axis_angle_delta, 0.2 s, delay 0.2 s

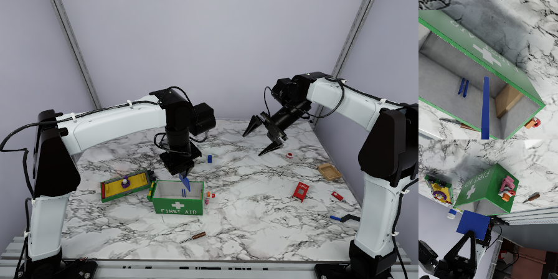R 311 -144 217, -21 70 -68, -78 -54 -32, 77. L 230 74 160, 3 -2 -100, 58 -81 3, 3. Camera -175 -1 643, 76 0 -65, 1 -100 1

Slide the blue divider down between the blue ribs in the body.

right gripper: 7.7
left position: -0.6 1.1 -0.6; rotation: 0.50 0.83 0.24 2.4; gripper: 0.0
